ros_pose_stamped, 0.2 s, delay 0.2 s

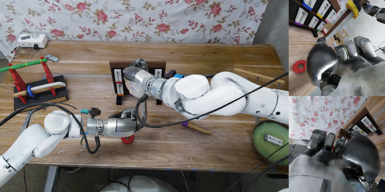R 514 -28 310, 75 -12 -65, -15 -99 1, 15, tips 33 -146 242, 32 -170 241, 29 -143 144, 51 -138 138, 63 -148 117. L 459 -6 169, 87 -46 -18, -45 -89 7, 30, tips -45 149 229, -42 188 229, -14 157 133, 6 160 130, 24 168 117. Camera 32 -28 877, 57 0 -82, -1 -100 0
right_pose: {position: {x: 0.5144, y: -0.0276, z: 0.3097}, orientation: {x: 0.907, y: -0.064, z: 0.415, w: 0.036}}
right_gripper: {position: 0.0146}
right_thumb: {thumb_x: 0.0329, thumb_y: -0.1461, thumb_z: 0.2419}
right_index: {index_x: 0.0320, index_y: -0.1700, index_z: 0.2411}
right_middle: {middle_x: 0.0286, middle_y: -0.1428, middle_z: 0.1444}
right_ring: {ring_x: 0.0508, ring_y: -0.1385, ring_z: 0.1377}
right_little: {little_x: 0.0634, little_y: -0.1481, little_z: 0.1170}
left_pose: {position: {x: 0.4589, y: -0.0062, z: 0.1691}, orientation: {x: 0.753, y: -0.156, z: 0.614, w: 0.176}}
left_gripper: {position: 0.0296}
left_thumb: {thumb_x: -0.0446, thumb_y: 0.1492, thumb_z: 0.2294}
left_index: {index_x: -0.0419, index_y: 0.1884, index_z: 0.2287}
left_middle: {middle_x: -0.0141, middle_y: 0.1575, middle_z: 0.1331}
left_ring: {ring_x: 0.0055, ring_y: 0.1599, ring_z: 0.1303}
left_little: {little_x: 0.0235, little_y: 0.1682, little_z: 0.1168}

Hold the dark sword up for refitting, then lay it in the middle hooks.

right_pose: {position: {x: 0.5144, y: -0.0277, z: 0.3095}, orientation: {x: 0.907, y: -0.063, z: 0.416, w: 0.036}}
right_gripper: {position: 0.0000}
right_index: {index_x: 0.0321, index_y: -0.1698, index_z: 0.2410}
right_little: {little_x: 0.0633, little_y: -0.1483, little_z: 0.1170}
left_pose: {position: {x: 0.4569, y: -0.0150, z: 0.1725}, orientation: {x: 0.750, y: -0.162, z: 0.616, w: 0.180}}
left_gripper: {position: 0.0322}
left_thumb: {thumb_x: -0.0441, thumb_y: 0.1501, thumb_z: 0.2291}
left_index: {index_x: -0.0418, index_y: 0.1882, index_z: 0.2287}
